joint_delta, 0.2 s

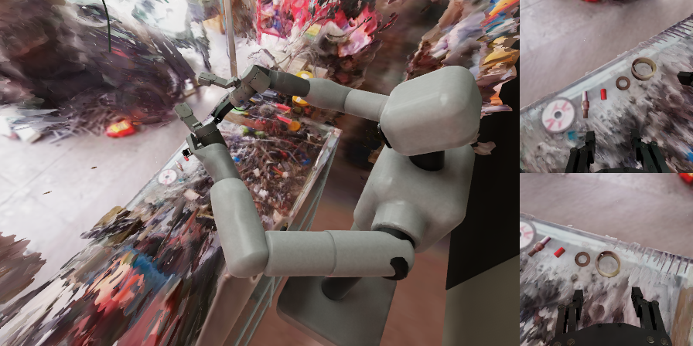R joints 73 14 -49 -62 86 68 -36, 673 -42 132, 61 26 -75, 38 -93 -2, 59. L joints -104 34 102 -76 -121 44 24, 639 111 138, 61 -27 -74, -40 -92 0, 42. Camera 121 545 865, 30 -51 -80, -86 -51 0

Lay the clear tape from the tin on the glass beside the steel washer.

R486543498418598504404501 L500500500500500500500501
